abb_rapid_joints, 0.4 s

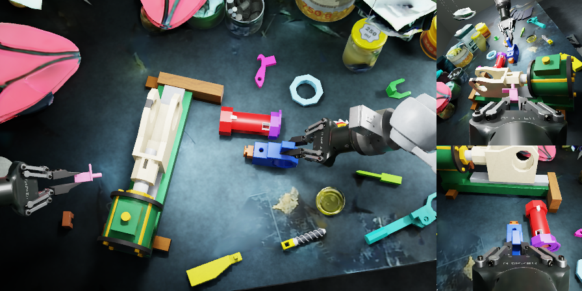R joints -42 26 -21 96 32 -15 -42, 429 -186 77, 25 67 -70, 93 -36 -1, 14. L joints 45 -15 9 -95 -26 -21 57, 429 213 196, 15 -80 -59, -90 15 -42, 16. Camera 91 33 1278, 30 -7 -95, -23 -97 0
T_ROB_R: MoveAbsJ [-42.5,26.4,-20.5,96.0,31.6,-14.7,-42.3], vmax, fine, tool0;
T_ROB_R: g_MoveTo 14.0;
T_ROB_L: MoveAbsJ [45.0,-14.9,9.0,-94.9,-25.6,-21.4,57.2], vmax, fine, tool0;
T_ROB_L: g_MoveTo 15.6;

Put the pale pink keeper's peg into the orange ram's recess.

T_ROB_R: g_MoveTo 0.0;
T_ROB_L: MoveAbsJ [34.5,-27.6,9.1,-96.3,-7.7,-29.3,60.6], vmax, fine, tool0;
T_ROB_L: g_MoveTo 0.0;
